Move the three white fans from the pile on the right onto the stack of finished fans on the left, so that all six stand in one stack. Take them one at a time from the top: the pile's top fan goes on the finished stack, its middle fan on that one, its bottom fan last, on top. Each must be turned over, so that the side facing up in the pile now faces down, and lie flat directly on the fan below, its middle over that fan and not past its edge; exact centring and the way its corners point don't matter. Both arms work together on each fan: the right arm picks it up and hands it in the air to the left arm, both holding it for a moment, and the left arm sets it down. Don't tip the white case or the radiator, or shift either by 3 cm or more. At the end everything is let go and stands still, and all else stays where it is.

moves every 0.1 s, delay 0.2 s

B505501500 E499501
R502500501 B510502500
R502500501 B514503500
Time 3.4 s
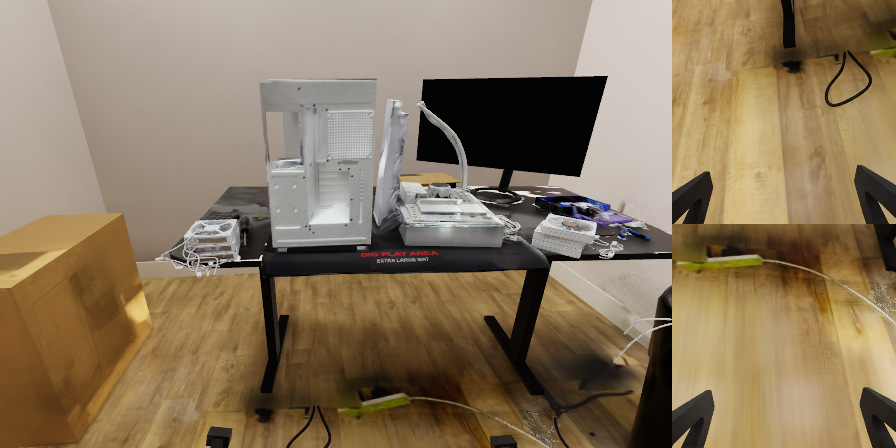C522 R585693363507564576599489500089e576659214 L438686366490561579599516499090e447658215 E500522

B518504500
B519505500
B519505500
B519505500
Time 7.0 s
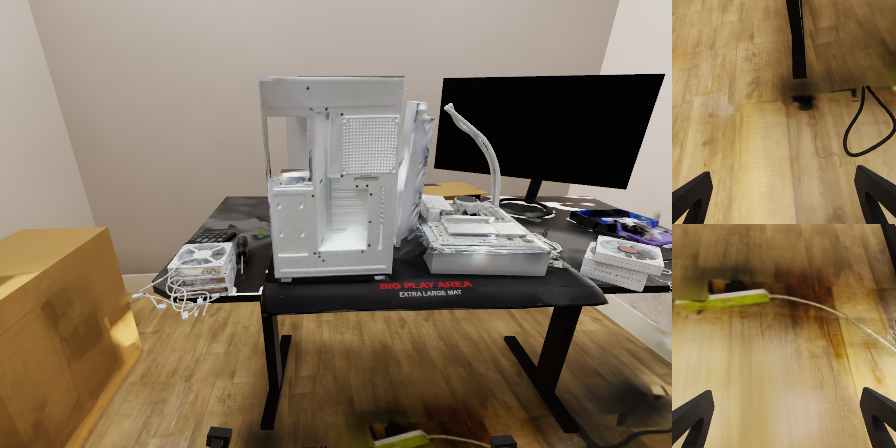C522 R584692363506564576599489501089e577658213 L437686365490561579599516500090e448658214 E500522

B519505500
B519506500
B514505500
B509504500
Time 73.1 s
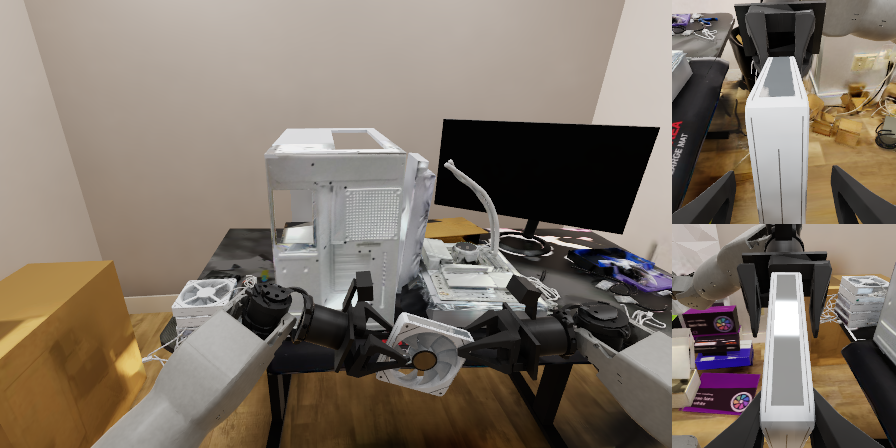C522 R551594354401513500500502600025e644620258 L530595354594534500500500400060e421626277 E500522

R500495500
R500495500
R500496500
R500497500
R500498500
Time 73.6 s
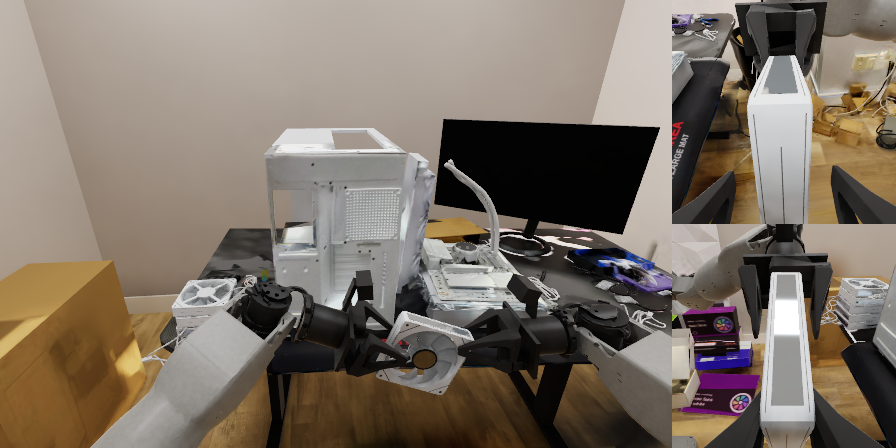C522 R551593354401512499500501600025e644620259 L530595354594534500500501400060e421626277 E500522

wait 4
L500499500500500500470
L500499500500500500470
L500499500500500500460
L500499500500500500472
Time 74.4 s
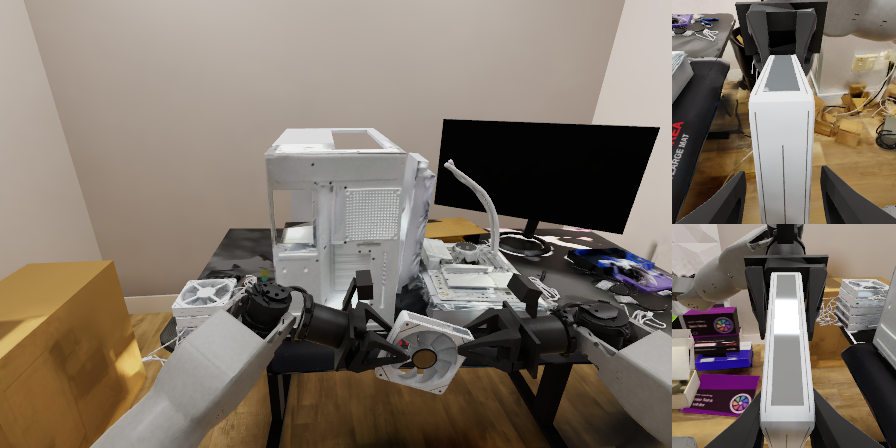C522 R551593354401512499499501600025e644620259 L530595354594534500500500400038e421626277 E500522

L500499501500500500476
L500499500500500500476
L500499500500500500476
hold
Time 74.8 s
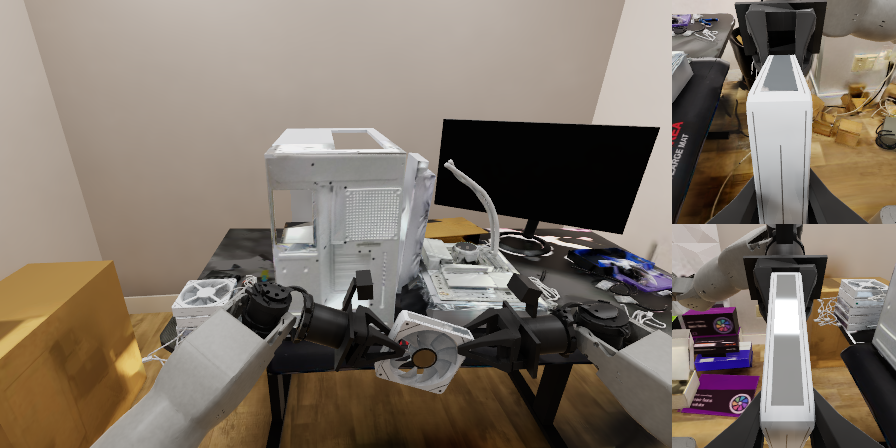C522 R551593354401512500500501600025e644620259 L530595354594534500500500400025e421626277 E500522

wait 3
R500499500500500500536
R500499500500499500536
R500499500500500499530
R500502502500501499510 L500497500
R500502500 L500496499
R500502500 L500496499
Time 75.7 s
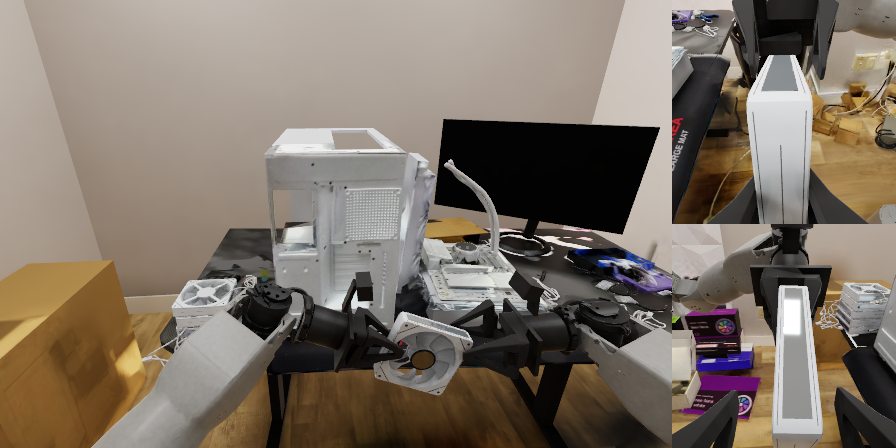C522 R551591354401511499499500600059e644619259 L530596355594534500500499400025e421626277 E500522

L500497500
R508500500 L492497500
R515500500 L485497500
R526500499 L473498501504497503490
R535501500 L466500501508494507490
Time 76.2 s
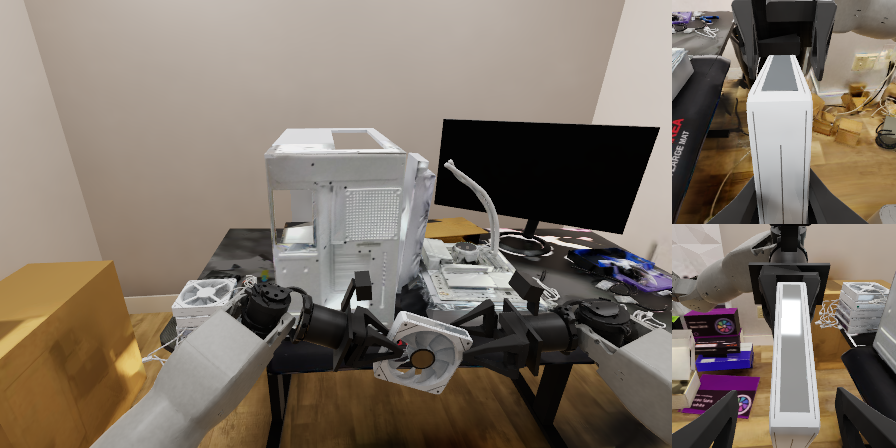C522 R552592354401511498498500600059e645619259 L529595354594534500500500400025e419625276 E500522

R539503498 L462500500510492509490
R539504497 L460500501511491509490
R531504496 L468501500509493507490e468486482
R530505496 L468502499508493507490e468485481
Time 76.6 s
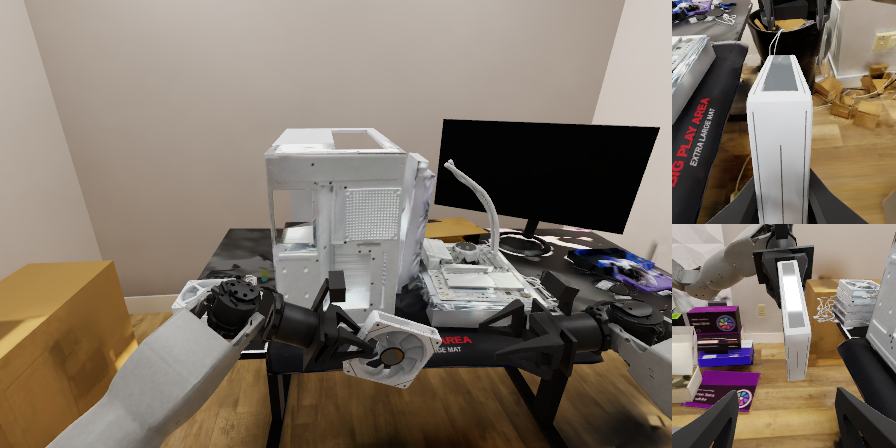C522 R565591353401511499498500600059e650616255 L516594355590541512508511401025e409622271 E500522

R533505493 L465501499509492508490
R530506494 L468500499509494507490
R528508493 L467502501509493508490
R527507491 L465503501510492509490
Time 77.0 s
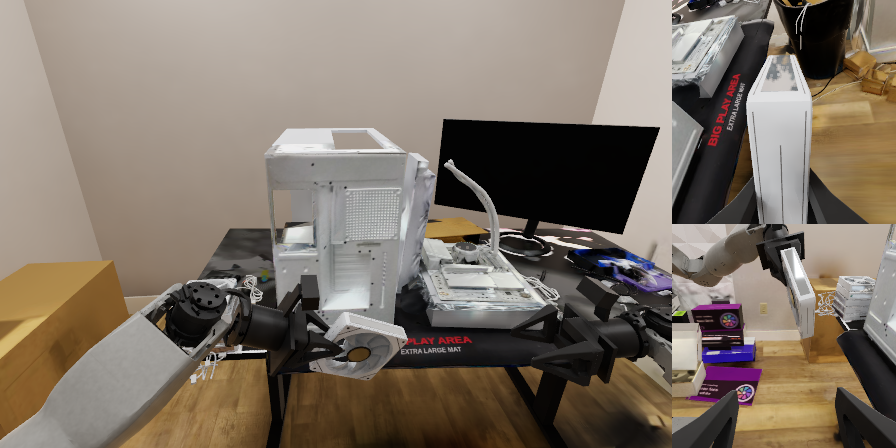C522 R579593351401511499499500600059e655612249 L501594354583548528516527405025e396616263 E500522

R523506492 L470501498508493507490
R519507494 L466502500508493507490
R516505494 L464502501510492508490
R512504494 L469503500509493508490
